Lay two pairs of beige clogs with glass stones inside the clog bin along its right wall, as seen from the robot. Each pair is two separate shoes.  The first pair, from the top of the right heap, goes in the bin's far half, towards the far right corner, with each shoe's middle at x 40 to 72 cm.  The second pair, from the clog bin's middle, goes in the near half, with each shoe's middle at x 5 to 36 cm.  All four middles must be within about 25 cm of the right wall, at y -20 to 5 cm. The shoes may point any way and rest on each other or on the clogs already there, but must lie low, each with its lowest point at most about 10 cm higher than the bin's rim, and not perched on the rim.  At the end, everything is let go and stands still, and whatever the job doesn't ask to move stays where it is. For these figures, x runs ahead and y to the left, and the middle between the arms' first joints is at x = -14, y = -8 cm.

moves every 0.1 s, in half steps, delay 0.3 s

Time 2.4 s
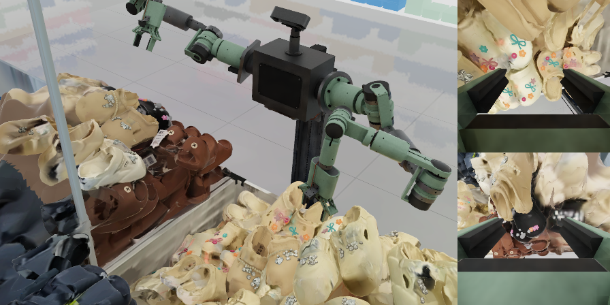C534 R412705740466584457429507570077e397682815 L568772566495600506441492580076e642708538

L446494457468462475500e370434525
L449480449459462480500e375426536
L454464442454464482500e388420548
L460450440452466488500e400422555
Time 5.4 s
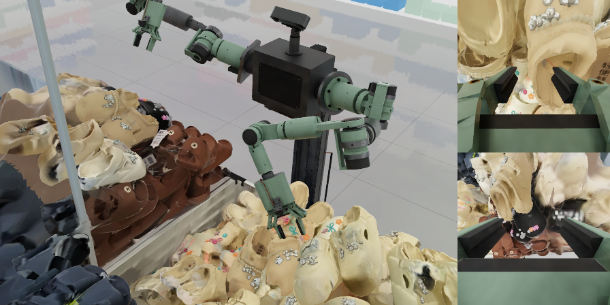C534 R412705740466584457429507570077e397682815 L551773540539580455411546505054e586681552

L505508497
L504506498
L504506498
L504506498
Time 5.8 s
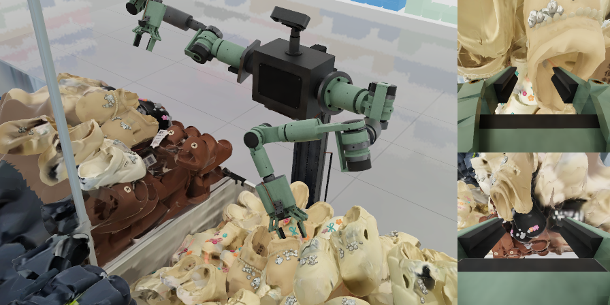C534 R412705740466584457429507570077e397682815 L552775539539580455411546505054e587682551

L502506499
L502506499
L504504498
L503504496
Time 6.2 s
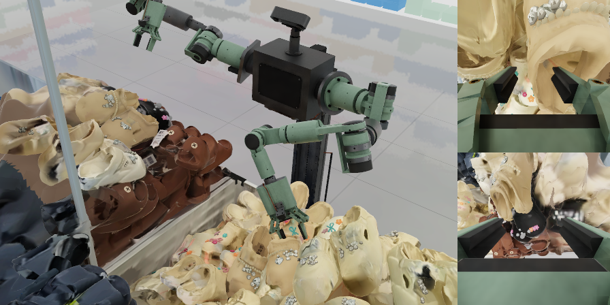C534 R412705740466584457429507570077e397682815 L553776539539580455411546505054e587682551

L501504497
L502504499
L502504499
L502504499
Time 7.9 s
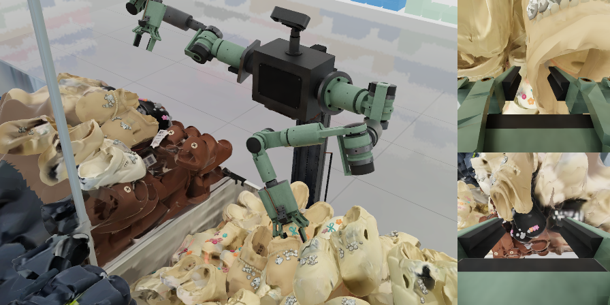C534 R412705740466584457429507570077e397682815 L554779538539580455411546504034e588684550

L500500500500500500475
L514484515498512492490
L530470530497524484490
L533456537497526484490
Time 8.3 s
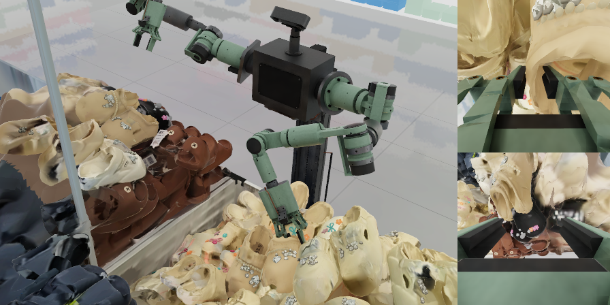C534 R412705740466584457429507570077e397682815 L555779538539580455411546505025e588684550

L532446542497526484490
L521432548497526490490
L512424552501524497490
L494426561505522502490
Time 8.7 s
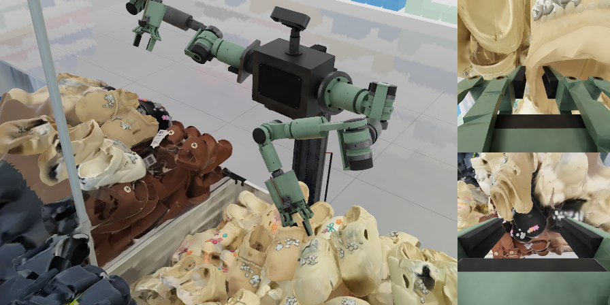C534 R412705740466584457429507570077e397682815 L561772544540575447419555517025e588679552

L479428566507522505490
L467436569512522506490e499466521
L458442569514522506490e495474518
L454446571515522508490
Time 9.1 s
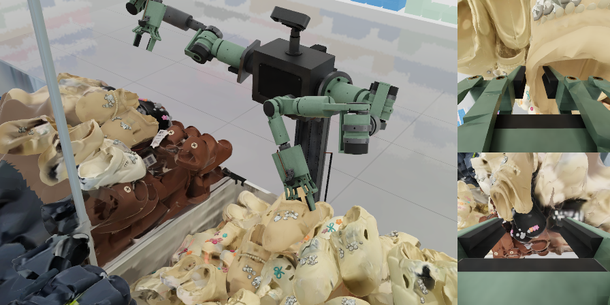C534 R412705740466584457429507570077e397682815 L562757557531576443425556534025e588669556

L454446571514522506490
L457444572514522506490
L457444572515522508490
L454446571515520508490
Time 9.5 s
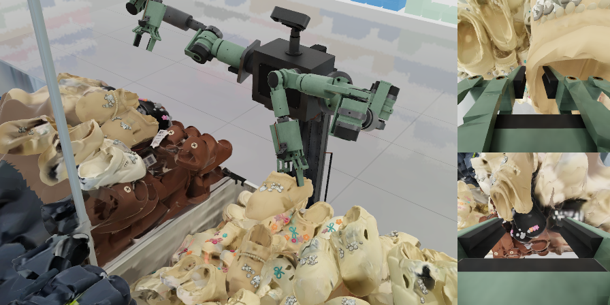C534 R412705740466584457429507570077e397682815 L553744573517583447430548553025e588662561

L457446572514520506490
L457446572514522506490
L455446573514522506490e485484525
L455444573514522506490e484486526
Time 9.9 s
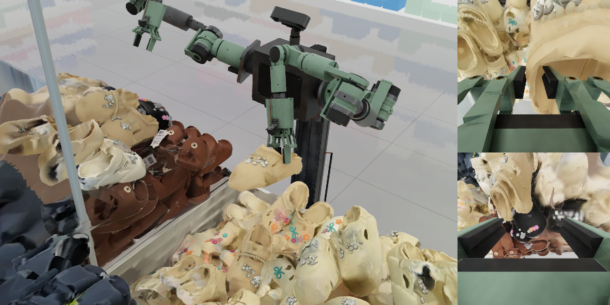C534 R412705740466584457429507570077e397682815 L543732589505589455438538569025e587655567

L457446572514522506490
L477470540509510505490
L495494509
hold
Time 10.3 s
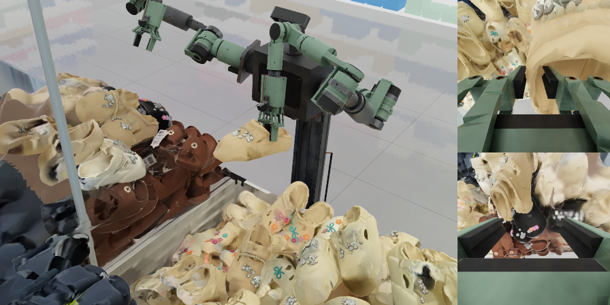C534 R412705740466584457429507570077e397682815 L533721605494594466450527582025e584651572

hold
L489514501500498500490e487506504
L461560510501490497490e453528514
L428622521501480493490e409558528
L409680533500476491490e379592543
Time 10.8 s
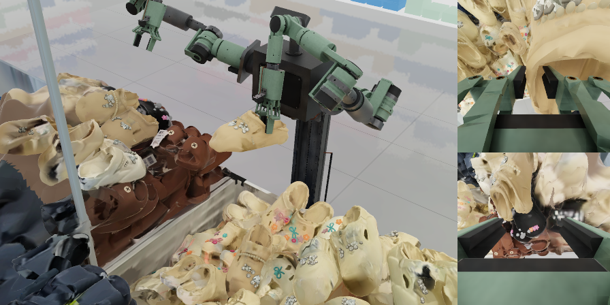C534 R412705740466584457429507570077e397682815 L531718608491594468452524585025e581651575

L411730550497476493490e368624557
L428768566496480495490e368654572
L455784586498486496490e386672586
L483778604499492498490e410678599
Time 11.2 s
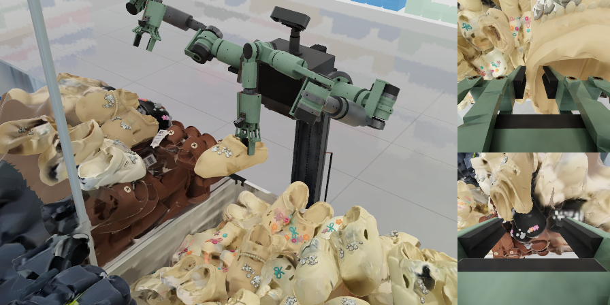C534 R412705740466584457429507570077e397682815 L515749614500595468440526576025e563666582

L508752618e436668606
L526708618503504501490e462644601
L532652602505506502490e482606578
L522588565e494562547
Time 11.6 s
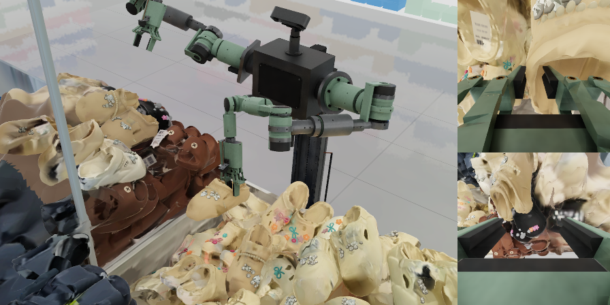C534 R412705740466584457429507570077e397682815 L506808633504594466432528568025e541699599

L510532524e498524519
L502504504
hold
hold
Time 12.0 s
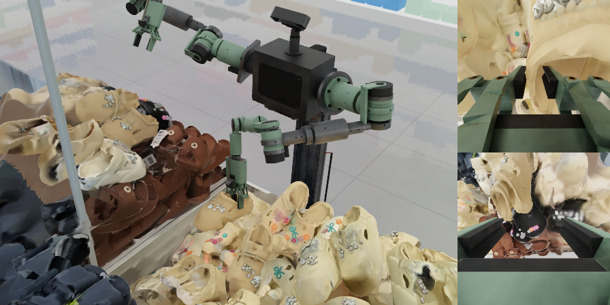C534 R412705740466584457429507570077e397682815 L511835651503595468434526571025e536720614

hold
L499502498
L500504500
L500504500
L500506500
L500506500e505520491
L500504500e506522488
L501504502
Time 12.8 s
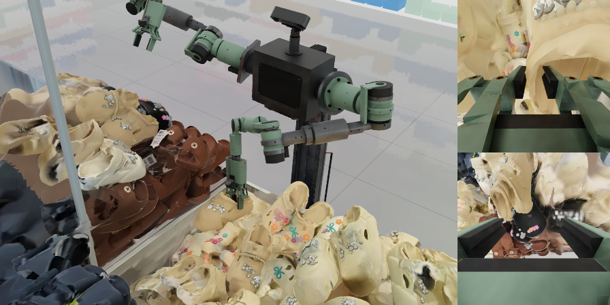C534 R412705740466584457429507570077e397682815 L511836650502595468434526571025e536721615

L500504500
L499504498
L500506500
L500506500e505518493
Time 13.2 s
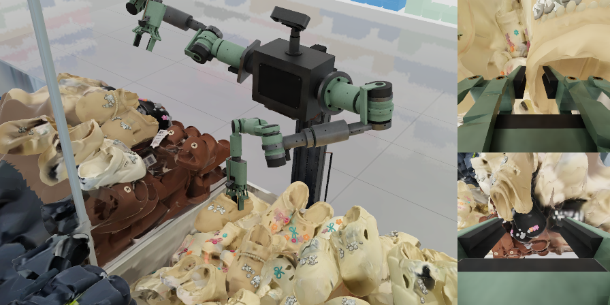C534 R412705740466584457429507570077e397682815 L511837651503595468434526570025e537724614

L500504500e505520491
L501506502
L502504499
L500500500
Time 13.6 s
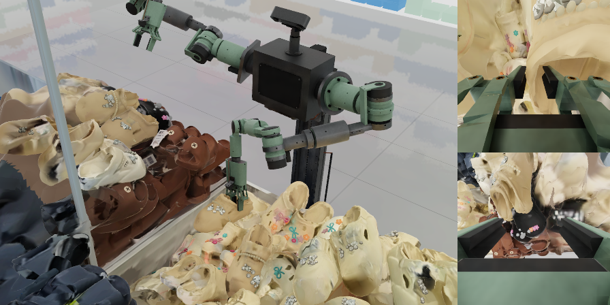C534 R412705740466584457429507570077e397682815 L511838650502595468434526570025e537726614

L500500500
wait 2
L500500500500500500532
L500500500500500500532
L500500500500500500528
L500500500500500500509
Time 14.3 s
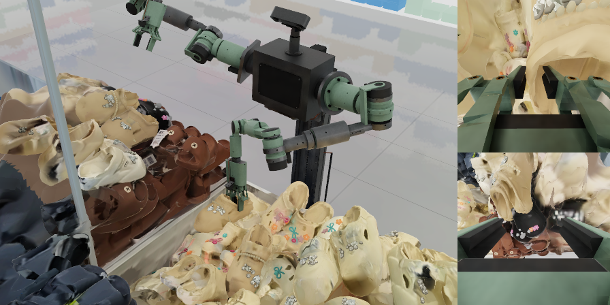C534 R412705740466584457429507570077e397682815 L511838650502595468434526570026e538727613

hold
hold
hold
L500468500
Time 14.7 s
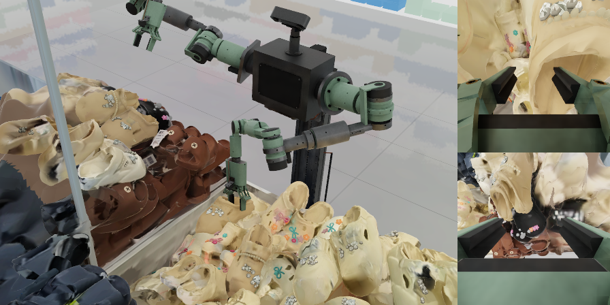C534 R412705740466584457429507570077e397682815 L510838651502595468434526570056e538726613

L501434497
L497420488502496504500
L498418481503492505500
L496412469503490507500
L495408462507488510500
L493406459507486510500
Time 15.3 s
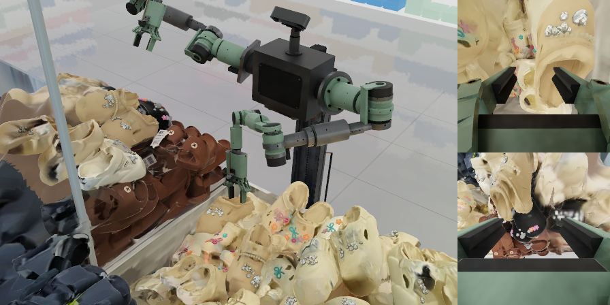C534 R412705740466584457429507570077e397682815 L511825649502595469432524569056e538718608

L494406456505486511500
L494406456506486513500
L494408456508486512500
L497448475503492507500
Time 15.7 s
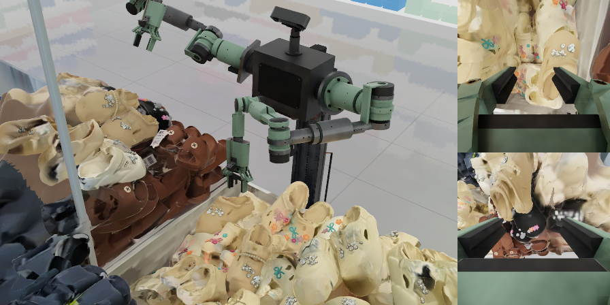C534 R412705740466584457429507570077e397682815 L510805641498596473424516563056e542706596

L498486492
hold
hold
hold
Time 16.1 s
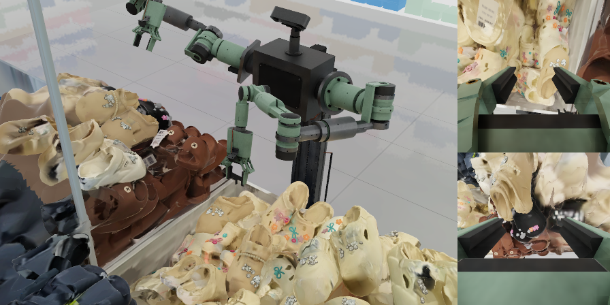C534 R412705740466584457429507570077e397682815 L509790634493597476419508557056e548696585

L498498487e505496493
L492490451500496500500e521482470
L484478403499490503500e543464442
L484464361500484504500e570450420
L491454333502482508500e593442406
L502446319503480510500e615440402
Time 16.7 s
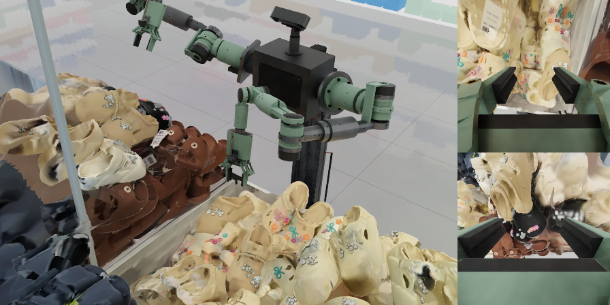C534 R412705740466584457429507570077e397682815 L508789627494597476418508556056e551694581

L516440312505478511500e631444408
L530442319509478514500e644452417
L542446333510478515500e648462429
L548452355508480516500e637474447
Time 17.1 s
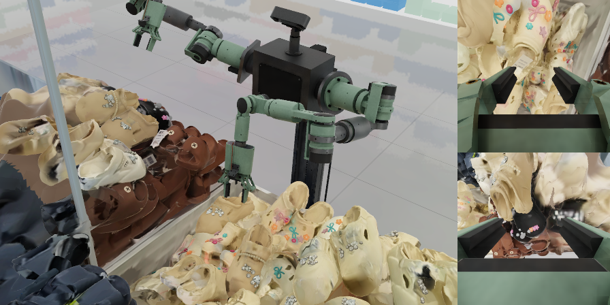C534 R412705740466584457429507570077e397682815 L507779591491597477411503545056e572683562

L547462382507484514500e619484462
L539472415505488511500e591492476
L524484453503492507500e554498487
L509494482e522500496
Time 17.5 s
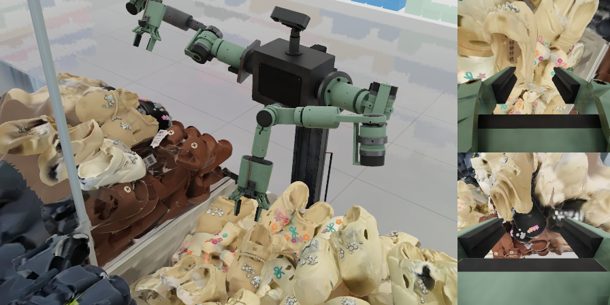C534 R412705740466584457429507570077e397682815 L516769557484597481406491532056e600675548

hold
hold
hold
hold
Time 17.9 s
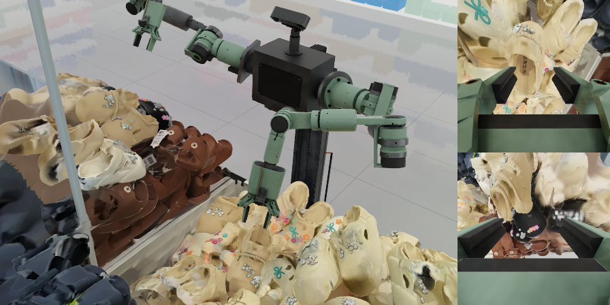C534 R412705740466584457429507570077e397682815 L520766548481596482405486527056e611675545

L498510505
L495520513501502497500
L496524515
L497524512
L496524511
L495524509499500498500
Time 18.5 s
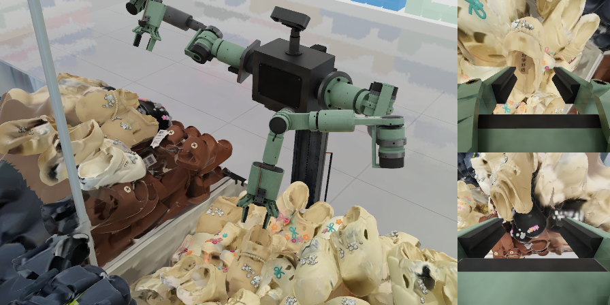C534 R412705740466584457429507570077e397682815 L520768550481597483405487528056e610675545

L496524511500502496500
L496524511
L498514505
L498514501
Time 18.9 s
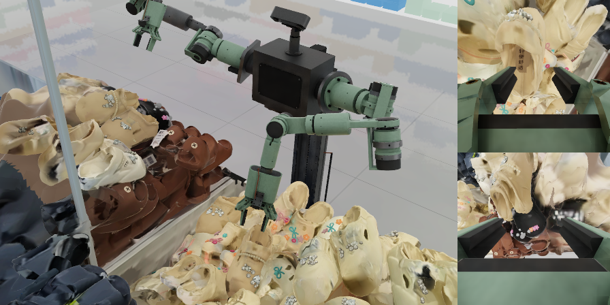C534 R412705740466584457429507570077e397682815 L519773552482597483405488529056e607677545

L498518501
L499518503
L497516504
L498516501
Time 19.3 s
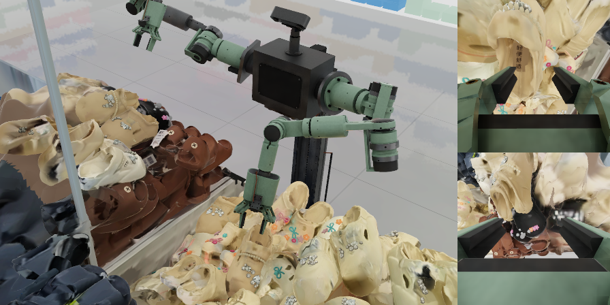C534 R412705740466584457429507570077e397682815 L518777553483597483405489529056e605678546

L498514501
L498510501
L498510501
L500510500
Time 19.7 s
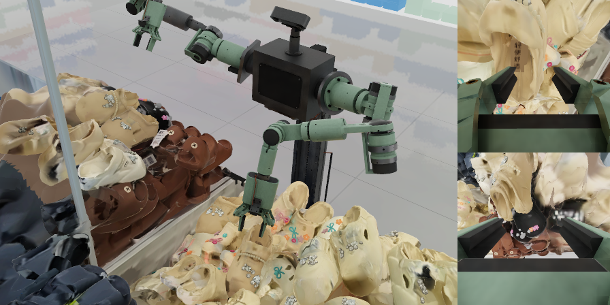C534 R412705740466584457429507570077e397682815 L518781554483597483405489529056e604680545

L500510500
L500510500
L497508499
L498506501
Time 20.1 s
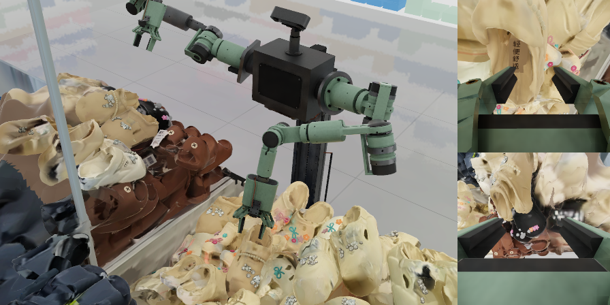C534 R412705740466584457429507570077e397682815 L518783554483597483405489529056e603680545

L500506500
L500506500
L500506500
L500504500
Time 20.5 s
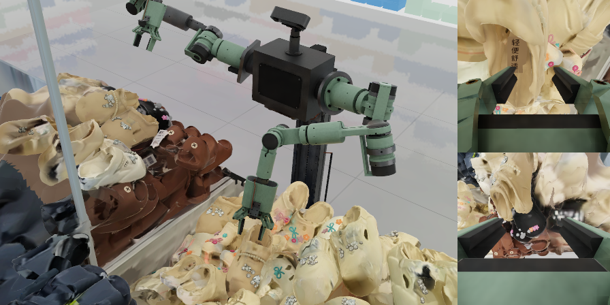C534 R412705740466584457429507570077e397682815 L518784554483597483405489529056e603681545

L500504500
L499504498
L499504498
L500506500
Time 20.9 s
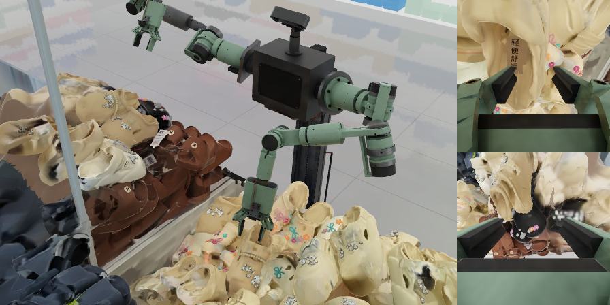C534 R412705740466584457429507570077e397682815 L517785554483597483405489529056e602682545

L498506501
L500504500
L500504500
L499506498
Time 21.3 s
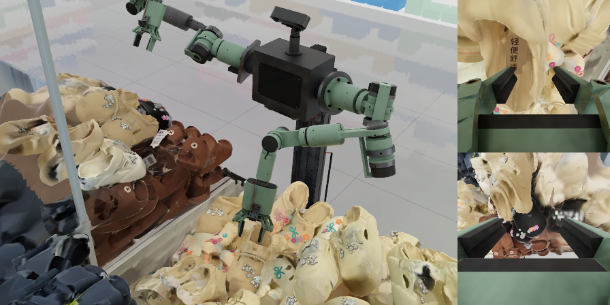C534 R412705740466584457429507570077e397682815 L517786554483597483405489529056e602682545

hold
hold
hold
hold
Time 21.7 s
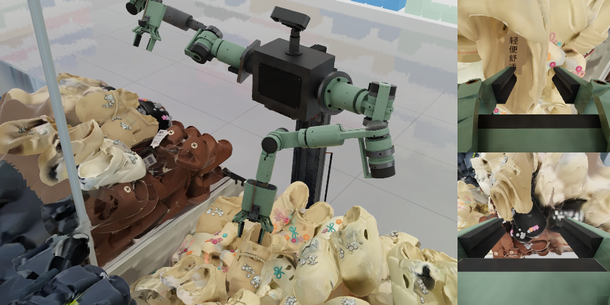C534 R412705740466584457429507570077e397682815 L517787554483597483405489529056e602683545

hold
L500500500500500500460
L500498500500500500460
L500500500500500500460
L500502500500500500470
L500500500500500500470
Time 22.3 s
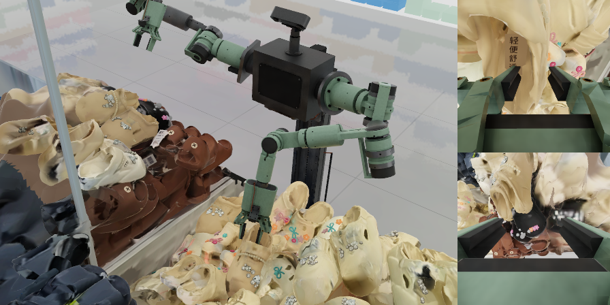C534 R412705740466584457429507570077e397682815 L517787554483597483405489530037e602683545

L501500502500500500470
L502468504
L502436508
L498424523500502500490
L494426538498508501490
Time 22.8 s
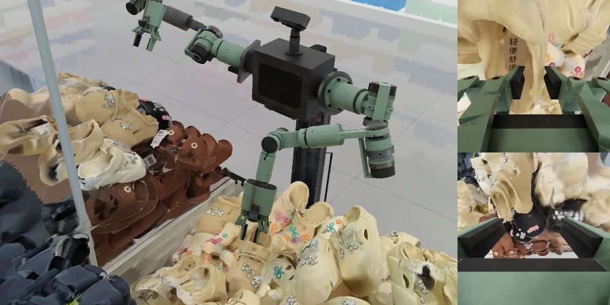C534 R412705740466584457429507570077e397682815 L517786554483597483405489530030e602682545

L491432560497514504490
L488438577498518505490
L488442581497520504490
L486442582497520504490
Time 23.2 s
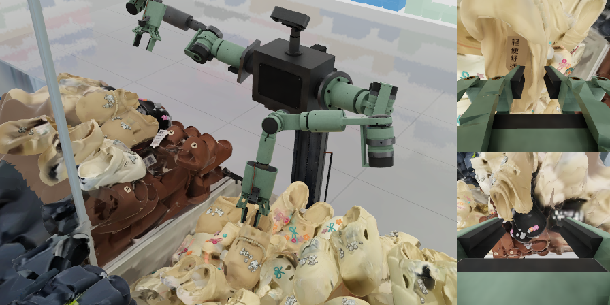C534 R412705740466584457429507570077e397682815 L517771560482597483406489533030e602674548

L485442585497520504490
L485442585495520504490
L485442585496522506490
L485444585498522505490e476472529
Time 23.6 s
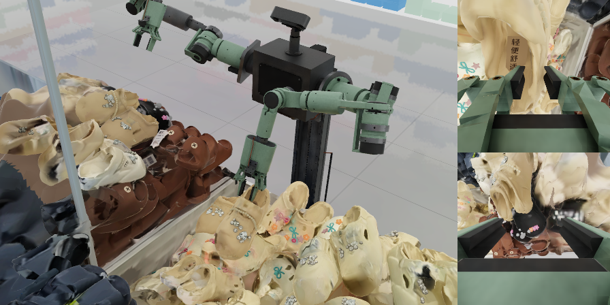C534 R412705740466584457429507570077e397682815 L514759578477596485413487547030e599667552

L485444585497520504490
L488444586497520504490
L487442584497522504490
L485444585495520504490
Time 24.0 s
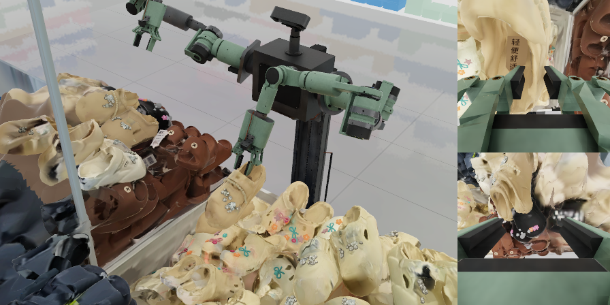C534 R412705740466584457429507570077e397682815 L511745600471595487423485561030e594658560

L486444587495520504490
L488444586497522504490
L487444584498520505490
L485442585498520505490
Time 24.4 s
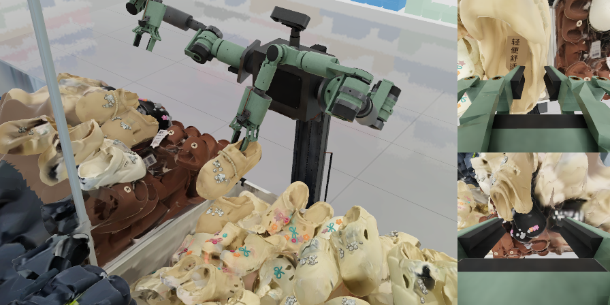C534 R412705740466584457429507570077e397682815 L508733618467594490434484573030e588650570

L486442587497520504490
L488444586497520504490
L493470550497512504490
L499494512
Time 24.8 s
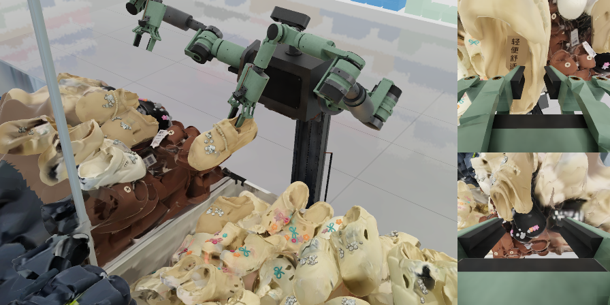C534 R412705740466584457429507570077e397682815 L506722634463593494445483582030e585644578

hold
hold
hold
hold
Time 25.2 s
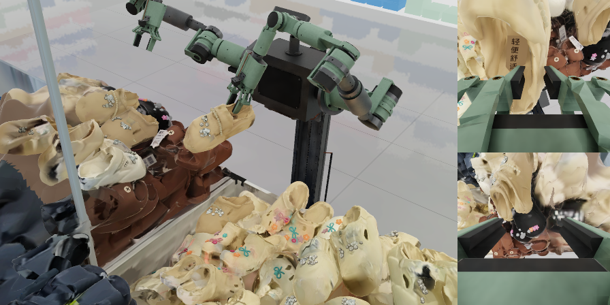C534 R412705740466584457429507570077e397682815 L504717643461592495451484586030e582641585

L495510494499498498490e493506499
L485542478498490496490e477522493
L473584462498482496490e459544484
L468624449497478495490e443566479
L471658445498474492490e432588475
L483686451498474492490e426608476
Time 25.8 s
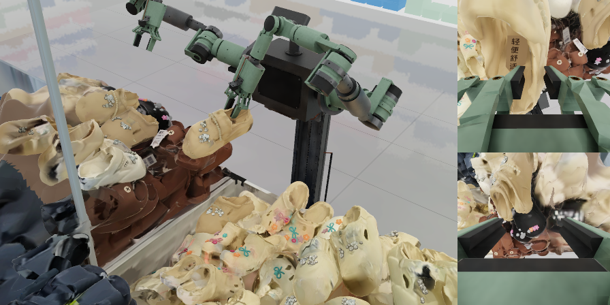C534 R412705740466584457429507570077e397682815 L502723640462592492446485583030e579645584

L500702467498478492490e430622478
L520710486502482490490e434636483
L540706509505486491490e445644487
L557696530507488492490e455644495
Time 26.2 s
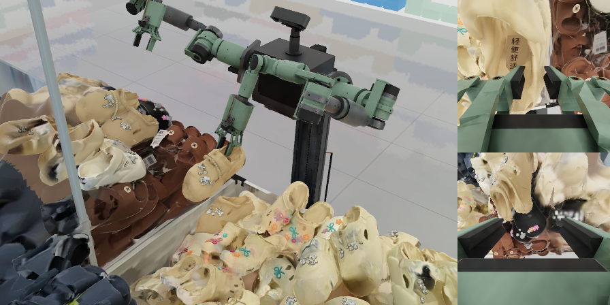C534 R412705740466584457429507570077e397682815 L496764628470594483428489569030e563668579

L568676549512492492490e469636500
L576650561514494493490e481624502
L572616561513496494490e489604505
L558582552511498495490e495578507
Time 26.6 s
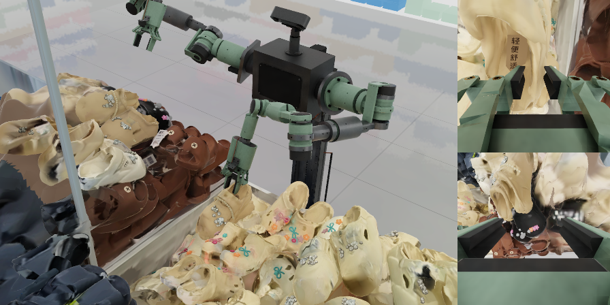C534 R412705740466584457429507570077e397682815 L507805632477596485420490560030e553696577

L536546534507500497490e500546504
L513516514e501516502
L502502504
hold
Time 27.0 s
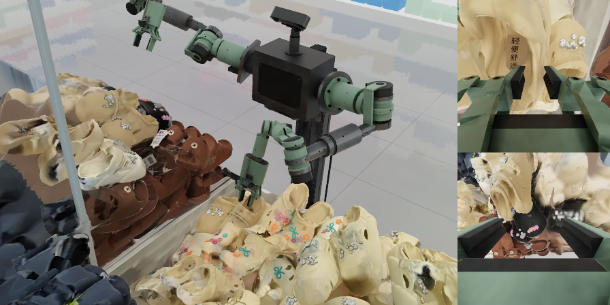C534 R412705740466584457429507570077e397682815 L519823643480598492419488557030e551713578

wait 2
L500502500
L500504500
L500504500
L500506500e509528491
L500506500e511534490
L503506501
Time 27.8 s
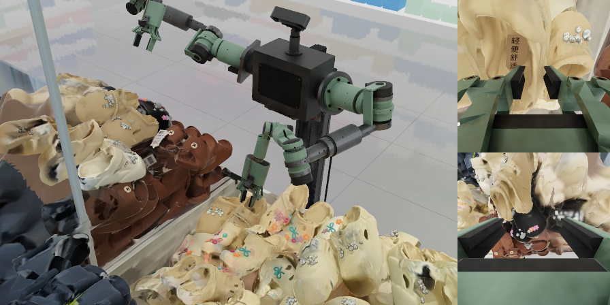C534 R412705740466584457429507570077e397682815 L520825644480598493419488557030e551716578

hold
L500504500
L499506498e508522494
L499504498e508526494
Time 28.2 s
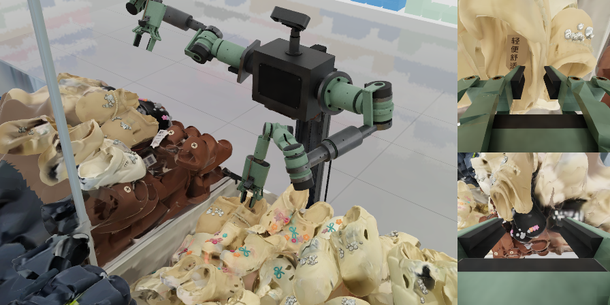C534 R412705740466584457429507570077e397682815 L520826644481598493419488557030e552720578

L503506501
L500506500
L500504500
hold
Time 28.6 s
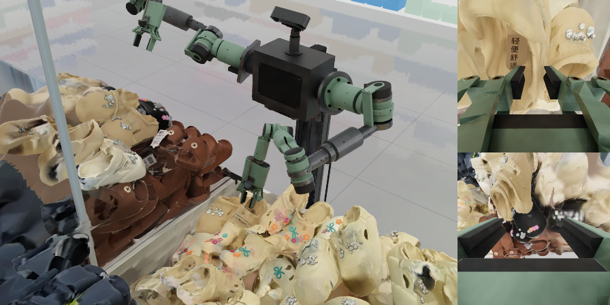C534 R412705740466584457429507570077e397682815 L520827644481598493419488557030e553723577

L500504500e507522497
L500506500e509526496
L500506500
L500504500
